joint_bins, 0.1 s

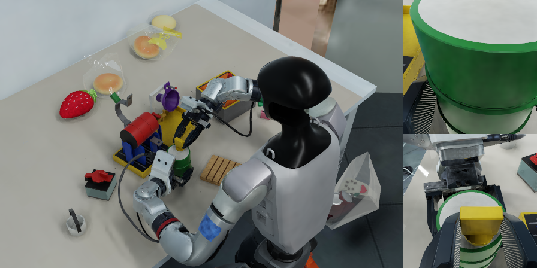R joints -69 -31 47 9 42 29 57, 281 90 136, -16 90 -41, 99 17 -2, 28. L joints -12 43 -8 3 -31 1 -62, 272 102 61, 29 -93 -23, -95 -30 2, 65. Camera -424 649 1089, 52 -47 -72, -67 -74 0

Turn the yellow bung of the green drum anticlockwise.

122 135 130 149 124 113 146 49 116 127 124 145 128 121 112 160
